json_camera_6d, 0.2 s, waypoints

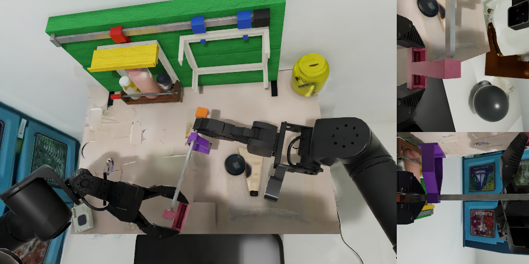R 4 -14 647, -94 -22 28, -20 -32 -93, 10. L -46 210 682, 80 38 46, -29 92 -25, 66. Camera 829, -21 -32 -93
{"right": {"position": [0.004, -0.014, 0.647], "rotation": [-0.292, 0.922, -0.253, -0.201, -0.318, -0.927], "gripper": 0.010}, "left": {"position": [-0.046, 0.210, 0.682], "rotation": [0.520, -0.072, -0.851, -0.287, 0.924, -0.254], "gripper": 0.066}}

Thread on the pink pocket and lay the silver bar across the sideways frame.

{"right": {"position": [0.004, -0.014, 0.647], "rotation": [-0.292, 0.922, -0.253, -0.201, -0.317, -0.927], "gripper": 0.000}, "left": {"position": [-0.044, 0.203, 0.683], "rotation": [0.519, -0.074, -0.852, -0.288, 0.923, -0.256], "gripper": 0.025}}
